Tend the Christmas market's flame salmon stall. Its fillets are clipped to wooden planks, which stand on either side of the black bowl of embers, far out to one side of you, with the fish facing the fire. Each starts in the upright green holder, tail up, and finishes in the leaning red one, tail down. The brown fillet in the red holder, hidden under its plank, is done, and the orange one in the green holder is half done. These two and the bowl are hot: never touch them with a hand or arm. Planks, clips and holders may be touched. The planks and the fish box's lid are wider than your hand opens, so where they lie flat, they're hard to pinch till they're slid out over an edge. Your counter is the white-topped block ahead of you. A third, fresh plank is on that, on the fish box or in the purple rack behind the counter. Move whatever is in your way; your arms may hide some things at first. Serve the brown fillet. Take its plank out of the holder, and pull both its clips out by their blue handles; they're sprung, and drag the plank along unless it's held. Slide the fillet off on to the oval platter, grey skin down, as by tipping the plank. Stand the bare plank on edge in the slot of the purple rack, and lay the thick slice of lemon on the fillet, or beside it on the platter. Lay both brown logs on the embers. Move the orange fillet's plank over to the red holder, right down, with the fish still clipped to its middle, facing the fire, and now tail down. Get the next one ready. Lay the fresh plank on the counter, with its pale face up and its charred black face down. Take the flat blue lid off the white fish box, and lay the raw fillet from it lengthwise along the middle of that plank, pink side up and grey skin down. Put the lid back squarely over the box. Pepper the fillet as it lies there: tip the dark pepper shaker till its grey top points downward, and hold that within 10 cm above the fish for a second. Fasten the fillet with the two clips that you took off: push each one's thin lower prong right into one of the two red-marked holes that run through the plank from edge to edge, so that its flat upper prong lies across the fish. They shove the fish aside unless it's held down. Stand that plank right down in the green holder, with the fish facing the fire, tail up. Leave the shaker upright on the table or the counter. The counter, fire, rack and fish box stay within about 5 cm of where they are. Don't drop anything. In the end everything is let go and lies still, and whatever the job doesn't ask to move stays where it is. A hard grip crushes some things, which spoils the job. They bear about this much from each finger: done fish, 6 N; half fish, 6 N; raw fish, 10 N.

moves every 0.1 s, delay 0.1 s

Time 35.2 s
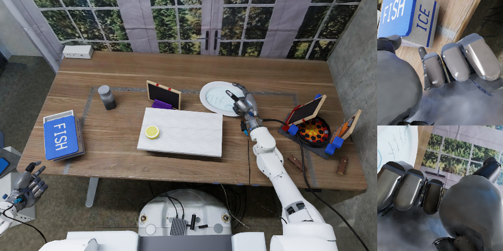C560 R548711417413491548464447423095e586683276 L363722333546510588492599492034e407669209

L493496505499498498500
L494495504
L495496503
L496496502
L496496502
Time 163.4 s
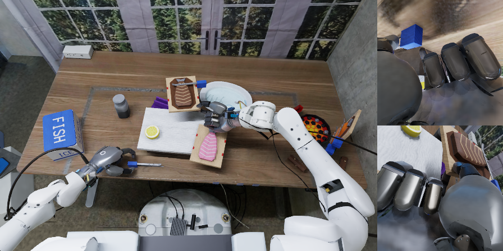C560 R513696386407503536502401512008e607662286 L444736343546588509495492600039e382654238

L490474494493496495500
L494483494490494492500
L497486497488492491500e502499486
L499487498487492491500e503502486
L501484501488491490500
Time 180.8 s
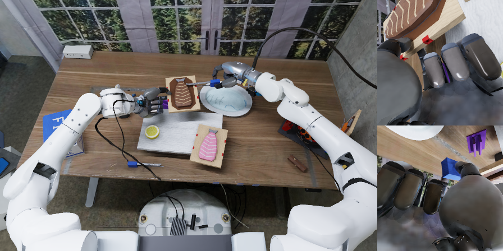C560 R532692413452587506498506400014e611644297 L485697401595509528491600497008e400660294

R537502505
R536502505
R533500502
R530498500
R524492487500502501500
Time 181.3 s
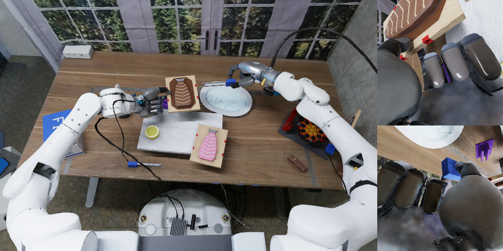C560 R548693414452588505498505400014e615641294 L485697401595509528491600497008e400659294

R520490475
R511494479
R509495478499501500500
R510492471
R514490467e515482468
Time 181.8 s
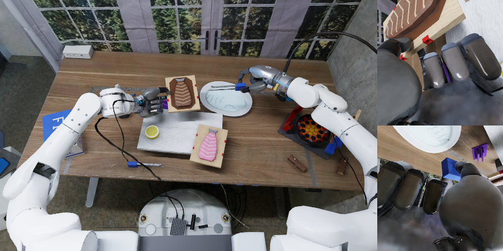C560 R556688404451587506496504400014e621635285 L485697401595509528491600497008e400659294

R514493466e512481469
R514495466
R515496465
R509499477
R511501473e501508470
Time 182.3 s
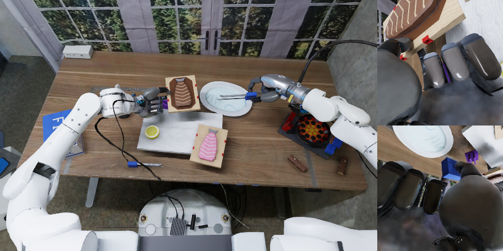C560 R563684390451587506496505400014e627628270 L485697401595509528491600497008e400659294

R515502468500500501500
R520503463
R515503472e498527465
R518506472500501500500e495539462
R517504472
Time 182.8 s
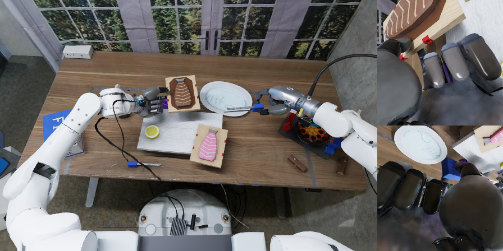C560 R568686376452587505497504400014e627635256 L485697401595509528491600497008e400659294

R516504472502501501500
R516511472
R516518472501501499500
R514518476e492514475
R511521479
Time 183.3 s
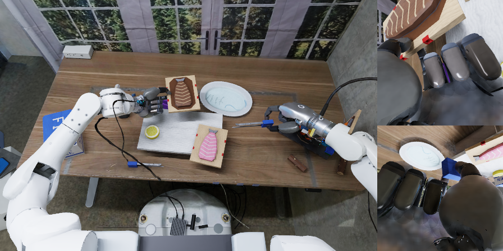C560 R576691363452588507496507400014e624646240 L485697401595509528491600497008e400659294

R510525481
R510527483500502500500
R508531486
R505534487499502499500
R504537488498502499500
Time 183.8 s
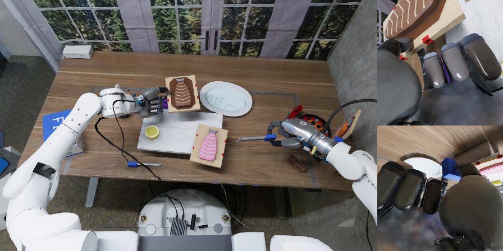C560 R581704355453588509495508400014e621651233 L485697401595509528491600497008e400659294

R501537491498502500500
R500538494
R499537495499502500500
R499523497
R498523499499502500500
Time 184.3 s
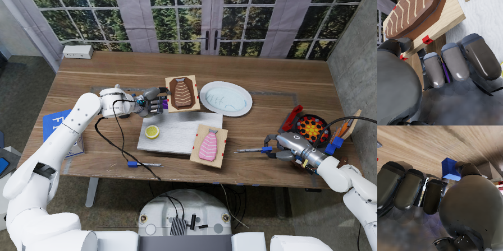C560 R581721351455589508493505400014e618655232 L485697401595509528491600497008e400659294

R499525502
R498528500498502500500
R497522500
R498512501
R499511501
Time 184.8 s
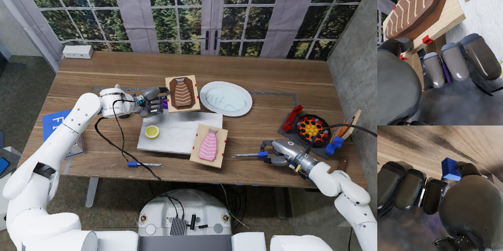C560 R581732350456589508490504401014e616659234 L485697401595509528491600497008e400659294

R500511502
R500511501
R500508501
R500507501
R499508501
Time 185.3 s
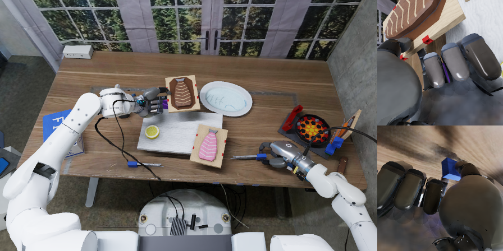C560 R581737351456589508490504401014e615661236 L485697401595509528491600497008e400659294

R499508501
R499507501
R500503501
hold
hold
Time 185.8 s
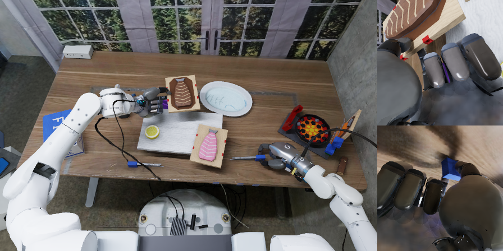C560 R580740351456589507490504401014e615662237 L485697401595509528491600497008e400660295

hold
R500500501500501500531 L513505506499502499495
R500500500500501500531 L527509511498505497495
R500500499500500500514 L532508512497506497495
R506488499 L531508514498506500495
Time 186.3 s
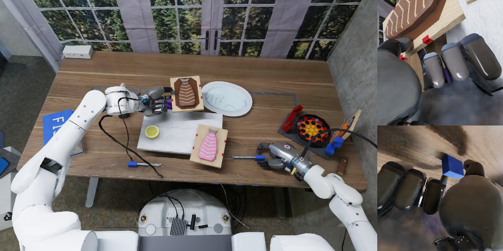C560 R580740351456589508490504401038e615662236 L491700403597508524493600495008e405659299

R512475499 L532508516500506502495
R513472499 L532506514501506502495
R512476498498500503500 L533506513501505502495
R513478497496501507500 L533508513500504503495
R515481500497502507500 L533507511500504502495
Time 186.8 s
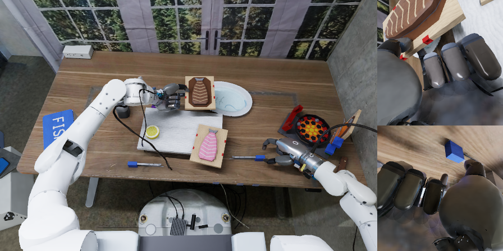C560 R584729350452587506490501401039e618657235 L505705411598511515489599495008e417657310

R514480501495503509500 L520502507
R513478501492504513500 L507499503
R511475503491506514500
R508475504490507513500
R502474504490508513500
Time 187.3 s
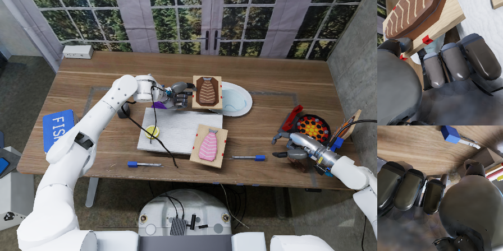C560 R590717351434575501483486403039e620653237 L511706413598512512488599496008e424654314

R499474504489508512500
R495475504489508511500
R493474505489509511500
R490474506488509511500
R488475508488509510500
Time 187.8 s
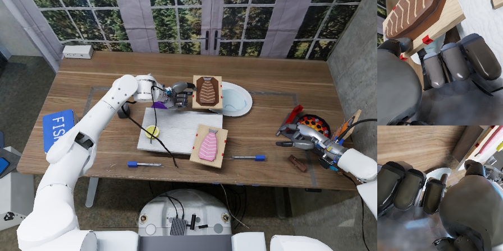C560 R589703355419558500472462412039e622648234 L512706413598512512488599496008e424654315

R485475510488509509500
R484476512488509508500
R482478514488509508500
R481480516488509508500
R480481519488509508500
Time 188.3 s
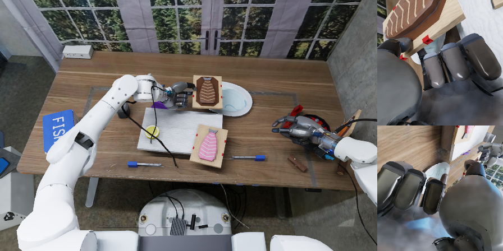C560 R583693361410544505466437430039e624643236 L512706413598512512488599496008e424654315

R479482522488509507500
R478485525488509507500
R477489526488509508500
R477494528488510508500e500502538
R478498530488510507500e498506541
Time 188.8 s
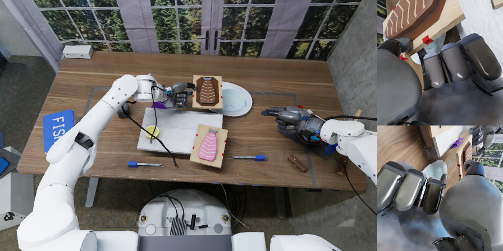C560 R572687373406531513466418454039e626639250 L512706413598512513488599496008e424654315

R484496519494505504500
R487497521494504504500
R484504526490508507500
R487504521493506505500e489523530
R486503523494505505500e485529531
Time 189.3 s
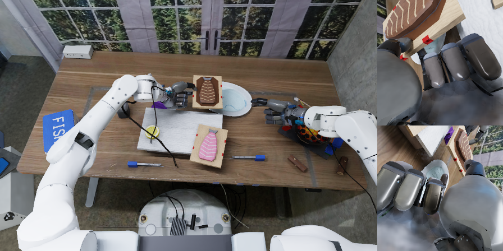C560 R565688384406525522470408473039e624641266 L512706413598512513488599496008e424654315

R482504530492507508500
R483502526493505507500
R484505526493505506500
R485509529492507507500
R483510527493506507500
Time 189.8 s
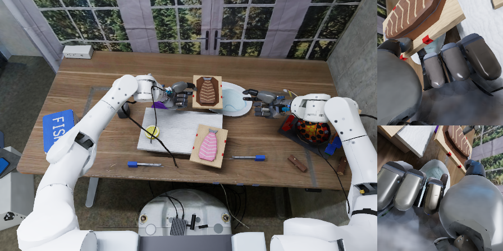C560 R558691397406518530478403489039e616652281 L512706413598512513488599496008e424654315

R484511527493506507500e486502527
R485514528493506508500e485500528
R487516527493505507500
R490510516495503504500
R492506513497503503500
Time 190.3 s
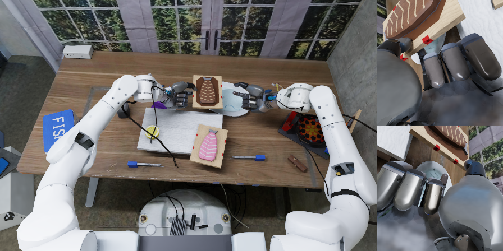C560 R551698410408510539490401503039e608654294 L512706413598512513488599496008e424654315

R493508514497503504500
R493510512497503504500
R494507511497502503500
R495505509498501502500
R495504507498501502500
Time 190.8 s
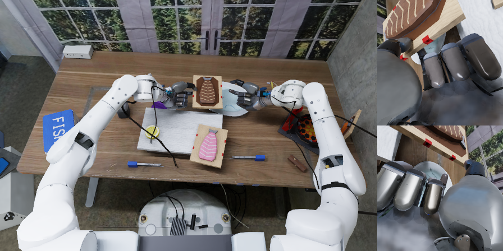C560 R549702416410507543496400508039e603655300 L512706413598512513488599496008e424654315

R496504505
R496504505499501502500e498496505
R496503505
R496505504498501501500
R498503503
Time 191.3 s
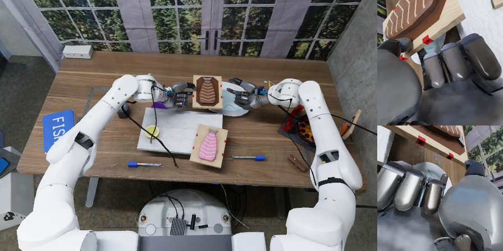C560 R548704419411506545499401511039e601654303 L512706413598512513488599496008e424654315

R497500501
hold
R498500499
R498500499
R498500499
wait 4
R492501504
R486501508
R484501509
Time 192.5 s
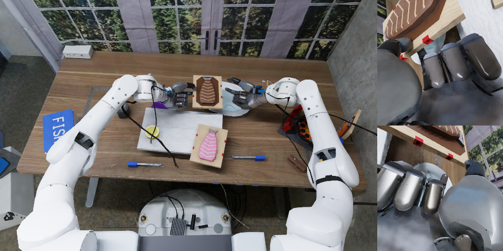C560 R545704421411506545500401512039e599654304 L512706413598512513488599496008e424654315

R492500506
R495501504
R495502505
R493502505500500500500
R494501504
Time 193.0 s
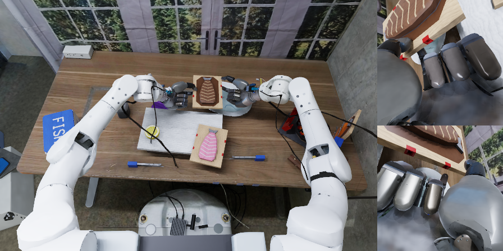C560 R540705423411506545500401512039e595654307 L512706413598512513488599496008e424654315

R495500504
R495500504
R496501504
R498501503
hold
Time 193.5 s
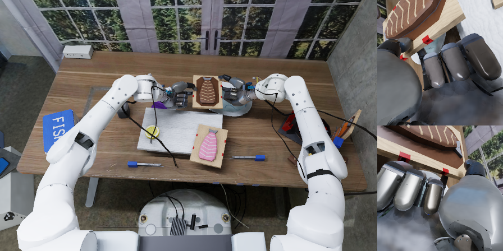C560 R537705425411505545500401512039e593654309 L512706413598512513488599496008e424654315

hold
R502501501
R502501501
hold
hold
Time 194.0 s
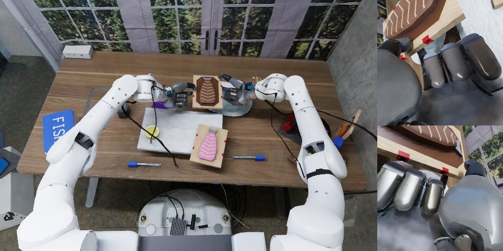C560 R537705425411506545500401512039e593654309 L512706413598512513488599496008e424654315

hold
R500500500501500501495
R500500500501500501495
R500502498500499500489
R501501499500500500489
R501500500500500500489
R500499500500500500489
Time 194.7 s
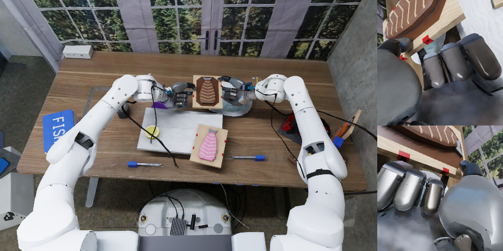C560 R537705425411505545500401511023e593654309 L512706413598512513488599496008e424654315

R500500500500500500490
R500500500500500500493
R500499500500500500495
R500499500500500500495
R500499500500500500495
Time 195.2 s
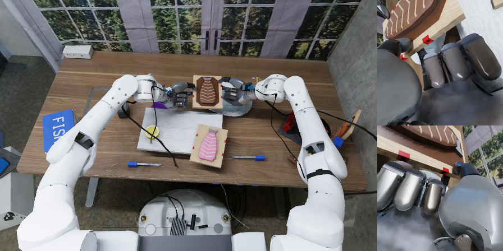C560 R537705425411505545500401511008e593654309 L512706413598512512488599496008e424654315

R500500500500500500495
R500500500500500500505
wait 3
R500500500500500500490 L500500500500500500533
L500500500500500500533
L490499499500500500520
L481498498
L470498497
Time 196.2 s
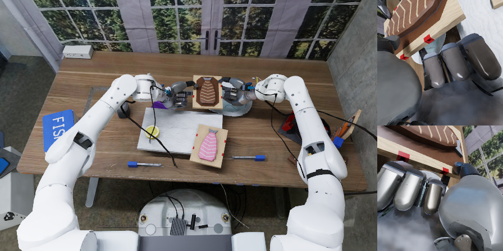C560 R537705425411505545500401511008e593654309 L510705413598512512488599496035e422654314

L465499494
R514506504498503502495 L476501496
R527512507496505503495 L490503498
R530514507496506503495 L501503496
R530511507498507502495 L501504496
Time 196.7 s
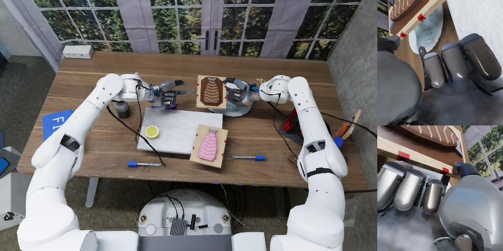C560 R543708426413504549504401515008e593653310 L500703412598512513488599496035e416653312

R532512507500508500495 L500504497
R535514507500508499495 L499503499
R521510502499505500495
R521509502500505498495
R527511504502507496495
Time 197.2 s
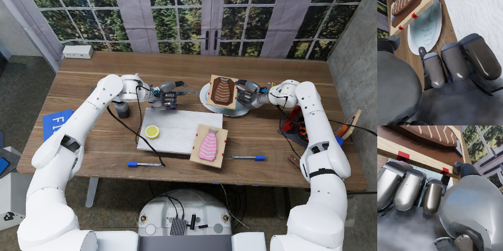C560 R557713429419505558505401515008e595653309 L500704412598512512488599496035e416653312

R535515504502509494495
R520511500500505497495
R518510501499504497495
R526512505499505496495
R529514505499506495495
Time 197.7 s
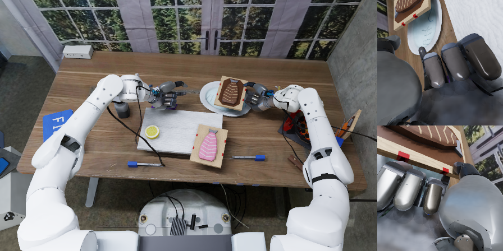C560 R570719431426510567499401513008e597655306 L500704412598512513488599496035e416653312

R519510504498504493495
R512508503497502491495
R504507503497501490495
R498506503497500490495
R493509502497499492495
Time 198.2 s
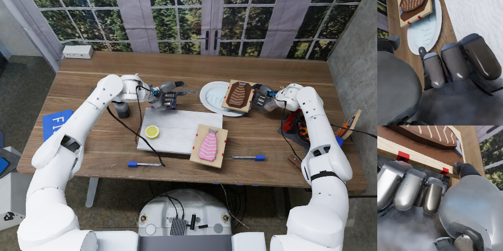C560 R579725433433524570485403519008e595654307 L500704412598512513488599496035e416653312

R494510503498500494495
R497508502498500495495
R497506501498500495495
R497501502499500496495
R496499502499499496495
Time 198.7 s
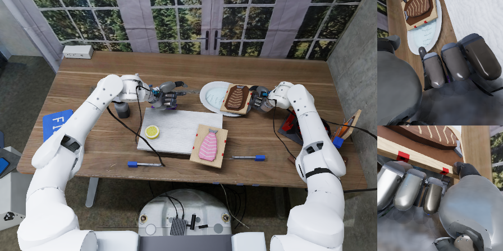C560 R578729433436534569475406522008e592654310 L500704412598512513488599496035e416653312

R496498502498499495495
R496498501498500495495
R496498501498500495495
R496498501498499496495
R496497501498499496495
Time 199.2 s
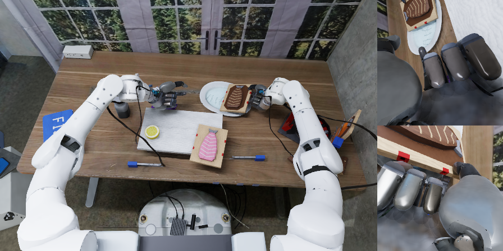C560 R577728434439540568468409525008e590653312 L500704412598512513488599496035e416653312

R496497500498500495495
R496496500498500494495
R496496501498500495495
R496497501498499495495
R496497501498499495495
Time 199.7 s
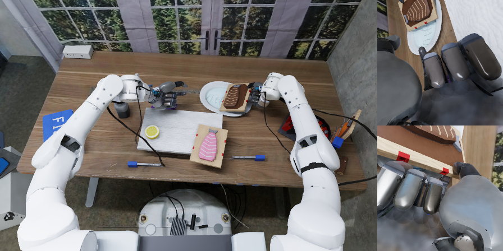C560 R576725434443547567460413528008e588652313 L500704412598512513488599496035e416653312

R497497500499500496495
R498498500499500497495
R502500498
R506500497
R514500494
